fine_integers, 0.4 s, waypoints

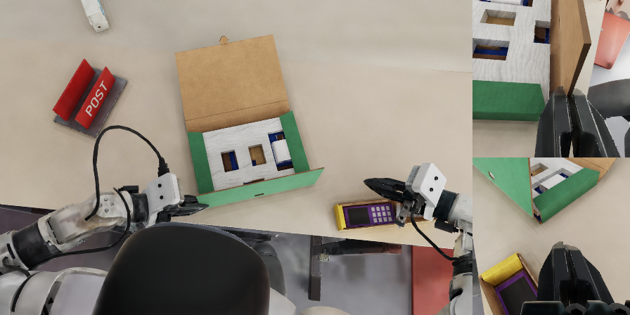R 261 -239 82, 27 82 -50, 95 -32 -1, 0. L 168 59 59, 30 -81 -51, -91 -40 10, 2. Camera 83 -21 684, 29 6 -96, 19 -98 0
26125,-23866,8208,-18748,-13448,-10753,0,16759,5909,5936,19564,-12031,10344,246

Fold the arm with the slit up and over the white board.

26100,-23867,8179,-18746,-13450,-10750,0,15873,3195,5734,20091,-8490,8518,0
